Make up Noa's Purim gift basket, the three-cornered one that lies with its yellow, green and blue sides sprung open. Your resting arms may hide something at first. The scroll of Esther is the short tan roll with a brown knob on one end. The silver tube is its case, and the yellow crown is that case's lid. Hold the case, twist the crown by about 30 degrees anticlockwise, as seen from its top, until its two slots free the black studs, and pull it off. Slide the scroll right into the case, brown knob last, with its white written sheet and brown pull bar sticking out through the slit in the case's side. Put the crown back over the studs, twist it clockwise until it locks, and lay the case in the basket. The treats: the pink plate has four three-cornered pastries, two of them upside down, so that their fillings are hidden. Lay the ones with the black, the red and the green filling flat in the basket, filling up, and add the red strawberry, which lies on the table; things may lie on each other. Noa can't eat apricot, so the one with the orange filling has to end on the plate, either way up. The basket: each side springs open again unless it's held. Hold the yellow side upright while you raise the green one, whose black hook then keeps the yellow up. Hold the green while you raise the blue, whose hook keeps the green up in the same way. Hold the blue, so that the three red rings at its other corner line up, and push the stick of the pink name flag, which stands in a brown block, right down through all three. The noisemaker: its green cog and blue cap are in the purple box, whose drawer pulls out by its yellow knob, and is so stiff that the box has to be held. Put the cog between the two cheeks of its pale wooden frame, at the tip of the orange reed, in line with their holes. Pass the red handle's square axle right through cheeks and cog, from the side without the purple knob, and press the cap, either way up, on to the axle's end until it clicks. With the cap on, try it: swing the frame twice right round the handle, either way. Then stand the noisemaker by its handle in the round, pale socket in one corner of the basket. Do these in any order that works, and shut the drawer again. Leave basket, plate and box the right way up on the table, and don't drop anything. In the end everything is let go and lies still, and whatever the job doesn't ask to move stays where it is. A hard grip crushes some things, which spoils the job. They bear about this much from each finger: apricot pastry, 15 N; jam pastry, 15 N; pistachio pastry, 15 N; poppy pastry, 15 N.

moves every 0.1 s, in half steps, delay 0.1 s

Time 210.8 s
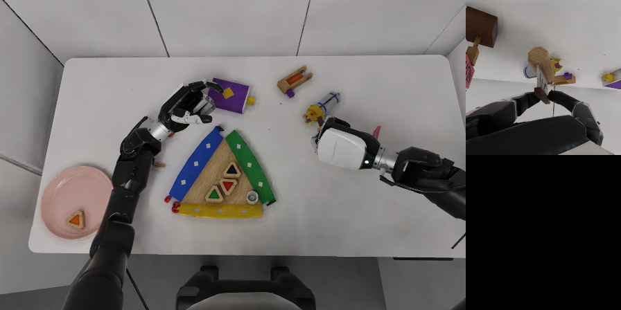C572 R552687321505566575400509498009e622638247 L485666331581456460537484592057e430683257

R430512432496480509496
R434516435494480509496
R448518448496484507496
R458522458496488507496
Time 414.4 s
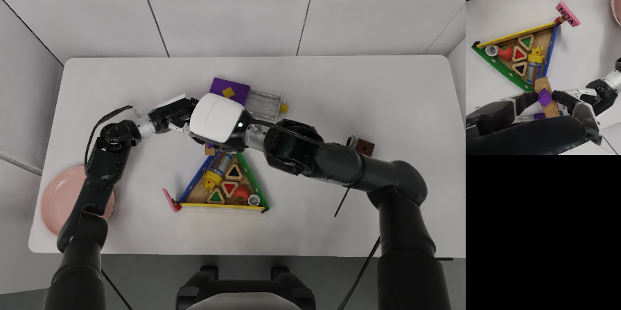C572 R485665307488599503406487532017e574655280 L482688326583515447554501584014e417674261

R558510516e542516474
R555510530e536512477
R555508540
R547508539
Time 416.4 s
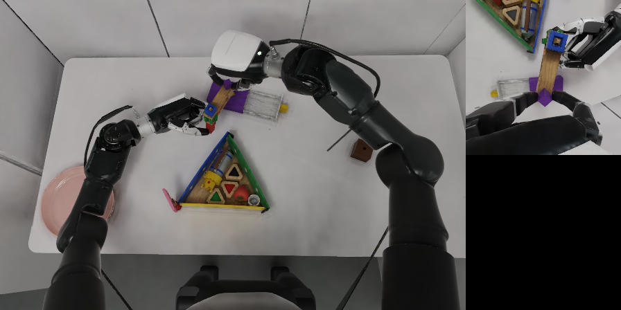C572 R494665343488599502406488532017e573639287 L481688326583515447554501584014e417674261

R478498510
R478498506
R481496504e488478508
R481496504e490476510
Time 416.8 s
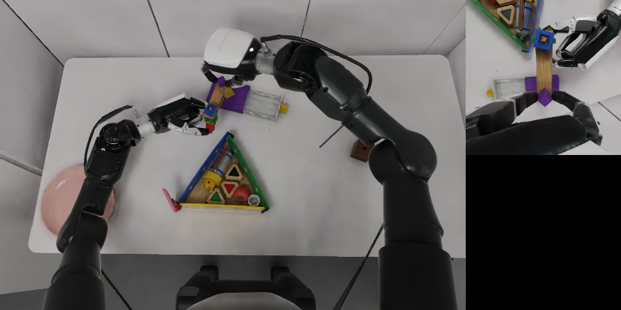C572 R490665345488599502406488533017e570637289 L481688326583515447554501584014e417674261

R485498505
R487498505
R491498504
R495498503
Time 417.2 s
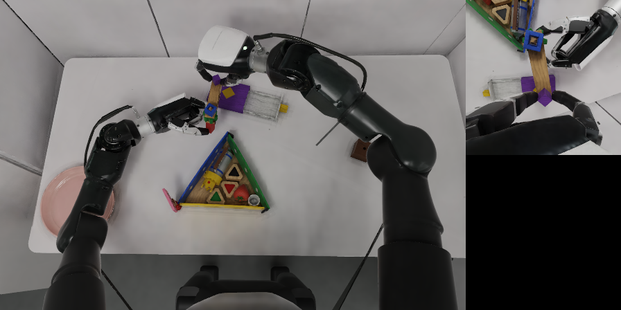C572 R488665346489599503406489533017e568635290 L481688326583515447554501584014e417674261

hold
hold
hold
hold
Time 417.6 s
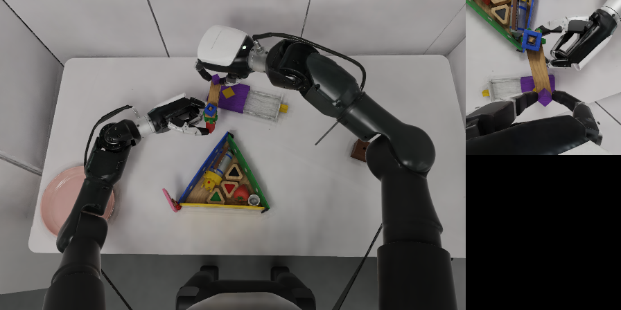C572 R488665346489599503406489533017e568634290 L481688326583515447554501584014e417674261

R498500500500498500536
R498498500500498500536
R500498500500500500522
R500500500500500500506
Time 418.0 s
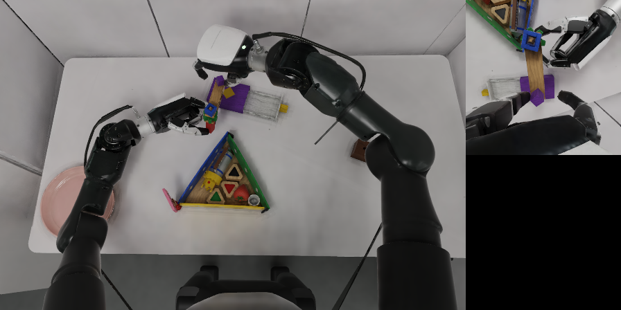C572 R487664346489599503406489532040e567634290 L481688326583515447554501584014e417674261

hold
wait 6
R505512497496496501500
R507520495491492504500
R509524498491494504500
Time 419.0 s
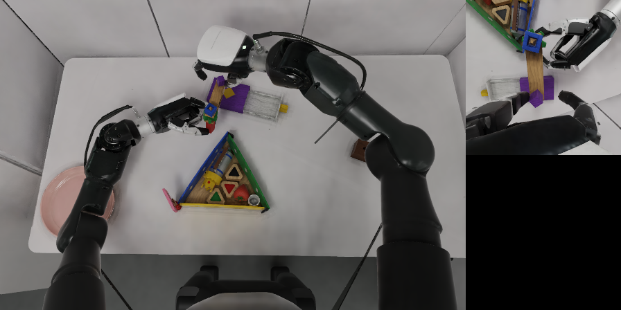C572 R487665345488599501405488530042e567634290 L481688326583515447554501584014e417674261

R510522502493496503500
R506520501e502490502
R504518501e504486503
R509520504
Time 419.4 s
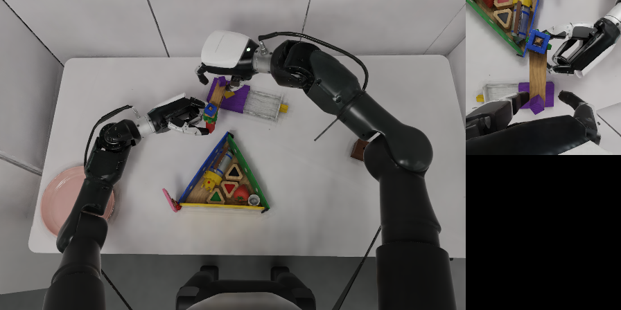C572 R488669345485599496405486527042e567634290 L481688326583515447554501584014e417674261

R511514506498500498500
R509510506e503474505
R509506506501500496460
R509502504503500496460
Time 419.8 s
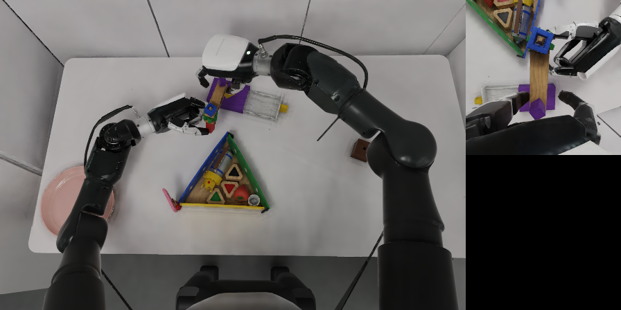C572 R488672345485599495405487527031e567632291 L481688326583515447554501584014e417674261

R505498503502500500484
R505498503500500500485
R504498503500500500485
R504498503
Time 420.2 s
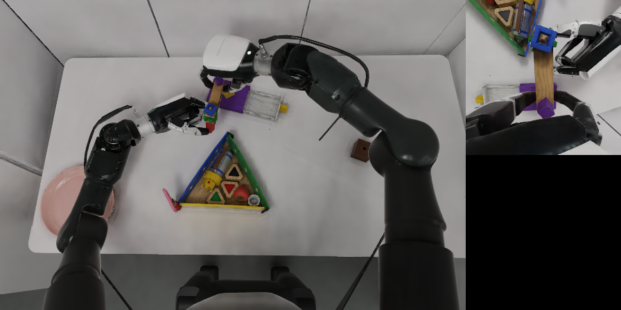C572 R488672345486599495404487527021e567631291 L481688326583515447553501585014e417674261

hold
Re500508498
Re500510498
Re500510498
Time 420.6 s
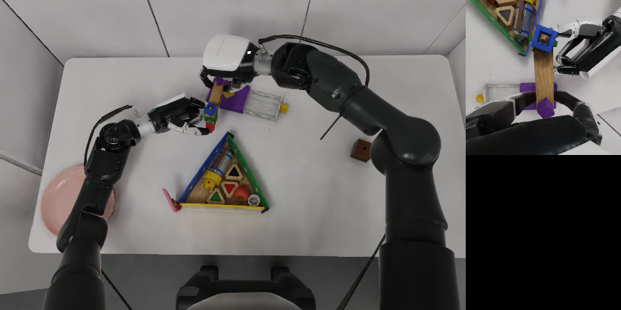C572 R489672345486599496404488526021e567629291 L481688326583515447554501584014e417674261

Re500512498
L500500500500500500536
L498500500500500500536
L498500500500500500522
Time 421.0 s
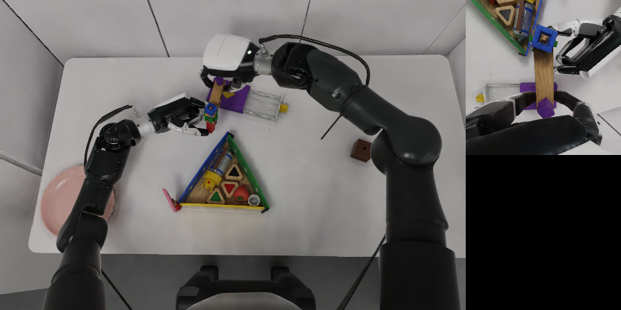C572 R489672345486599496404488527021e567629291 L481688326583515447554501584028e417674261

R495500497 L500500500500500500506
R495502495
R495502495
R496502497
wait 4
R530496463498500498490 L474494515
R560492429499500496490 L448488532
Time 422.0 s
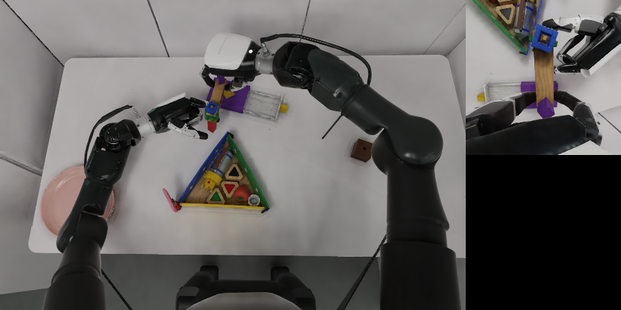C572 R489671345486599496404487527021e570629290 L481688326583515446554501584039e417673262

R579496408500498492490 L449486536
R579502406502498492490 L463486531
R564508399502496492490 L485490515
R553516395500496492490 L495494505
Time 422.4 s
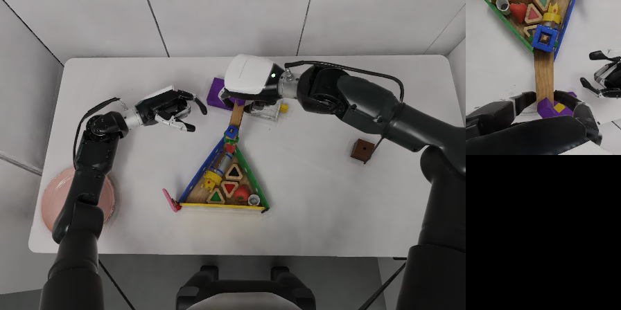C572 R502670329489599496404491526021e588628284 L473686331583515447553501584039e416669266

R544518399500496492490 L500496502
R538516406501496494490
R530520427
R523526441
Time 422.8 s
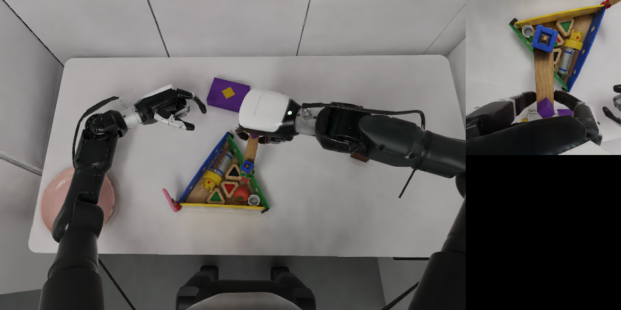C572 R509672311493600497403494524021e600628277 L473686332584515447553501585039e416669266

R516534463
R511538476500502498490
R507534485
R505528487
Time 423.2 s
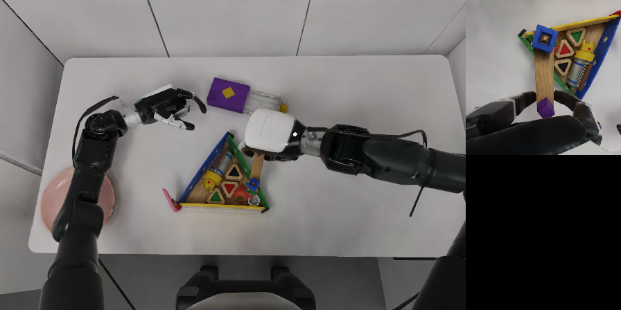C572 R512678304494600498403495524021e603631274 L473686332583515447554501584039e416668266

R504516493
R502508498
hold
hold
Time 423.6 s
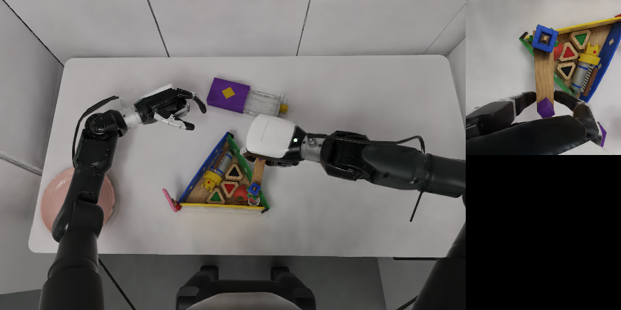C572 R512681303494600497403495525021e604633273 L473686332583515447554501584039e416668266

hold
R504506503
R504510503
R504512501
R504510503
R502504500
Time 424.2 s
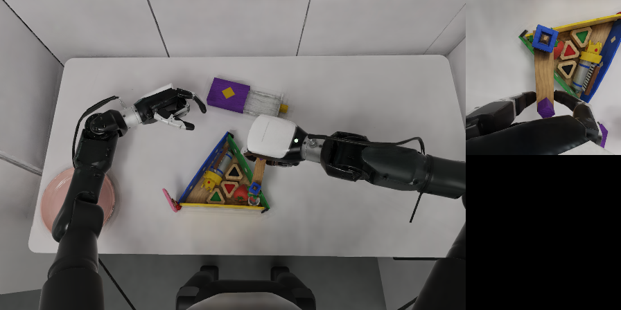C572 R513682303494600498403495525021e604634272 L473686332583515447554501584039e416668266

hold
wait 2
R500506500498498498490
R498510498
R498508498
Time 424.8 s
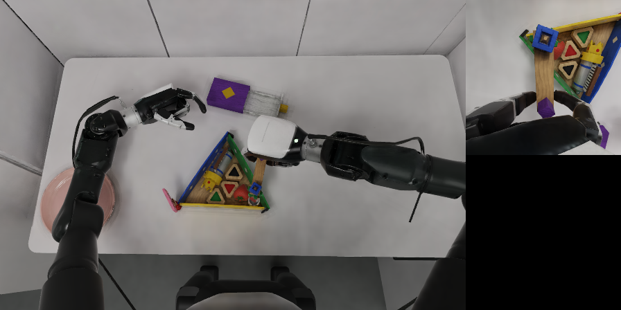C572 R513683303495600497403496525021e604634272 L473686332583515447554501584039e416668266

R500504498
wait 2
R502508500
R502514500
R500512498
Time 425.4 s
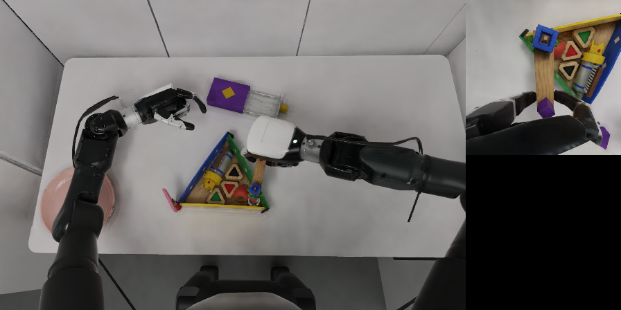C572 R513685303495600497403496525021e604635272 L473686332583515447554501584039e416668266

R498512498
R498512500
R498510500
R498510500
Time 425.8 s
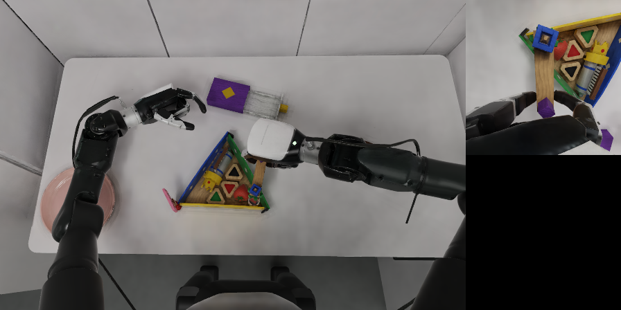C572 R513687303496600497403497525021e603636272 L473686332583515447554501584039e416668266

R498512500
R498508500
R498504498
hold
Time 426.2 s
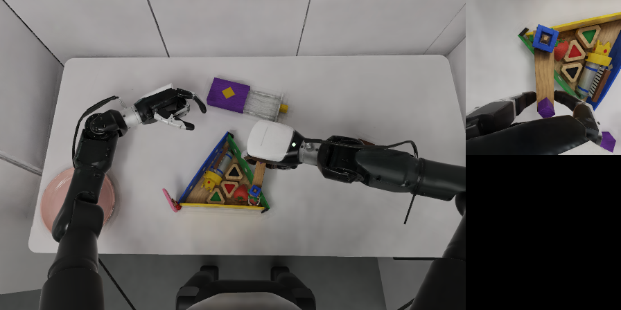C572 R513689303496600497403497525021e603637272 L473686332583515447554501584039e416668266

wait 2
R498506500
R500512500
R500518498
R500512498
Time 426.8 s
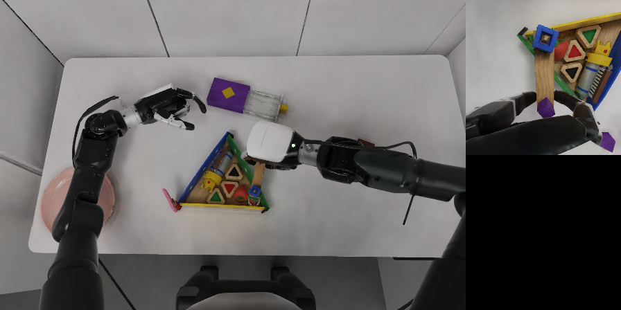C572 R513690303495600497403496525021e603638272 L473686332583515447554501584039e416668266

R500512498
R500512500
R500516500
R500512500
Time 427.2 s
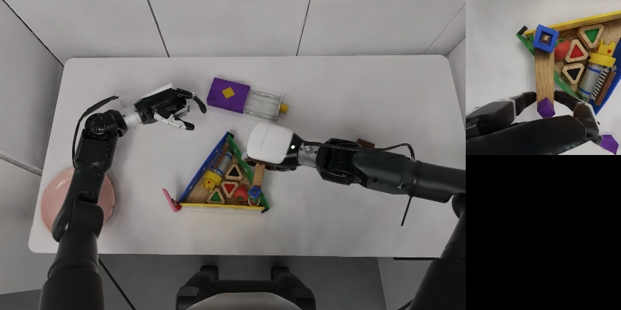C572 R513693303495600497403496525021e603639271 L473686332583515447554501584039e416668266

R498506500
hold
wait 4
R502502498500500500534
R502502498500500500534
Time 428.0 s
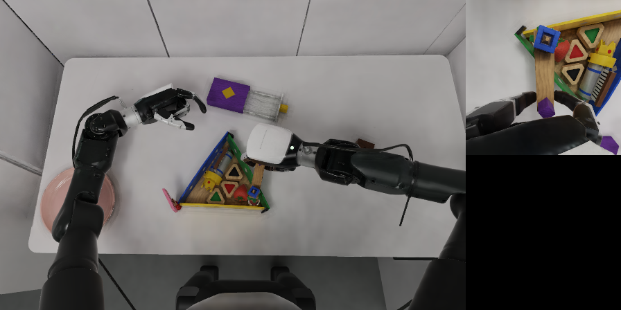C572 R513693303495600497403496525022e602640271 L473686332583515447554501584039e416668266

R502502498500500500522
R500498500500500500506
hold
hold
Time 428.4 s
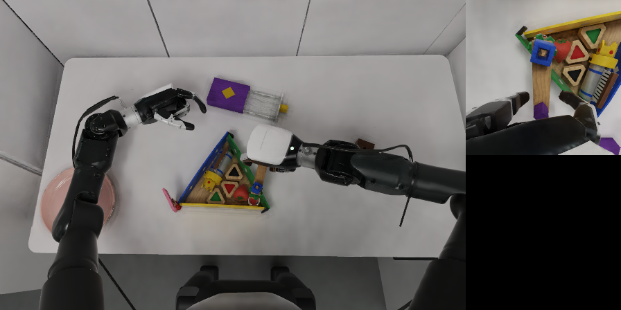C572 R513694303495600497403496525043e603639271 L473686332583515447554501584040e416668266

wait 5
R499448506506500501500 L510508512505498513509
R498396512509500504500 L519514526510494529509
R509388537516504503500 L526508534515492534513
R523408558520510502500 L526504534516494532510
R541444576524516501495 L526506534516494532512
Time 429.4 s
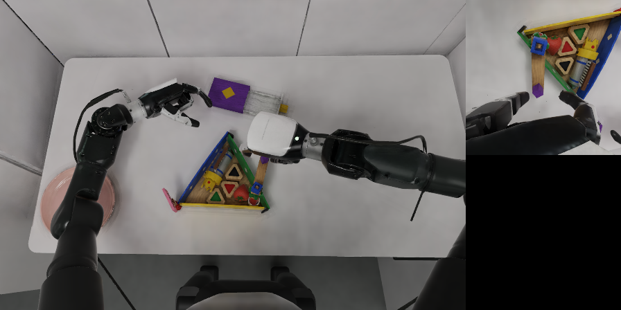C572 R513678306493600503403493525043e605633272 L476688337581533453549503587050e417667268

R551466588529520500495 L529508535515494534510
R555498587524522501492e516518481 L532506533516494532513
R555520579520522502494e510534480 L532504531516494532510
R553556566510522502488 L532506531516494532513
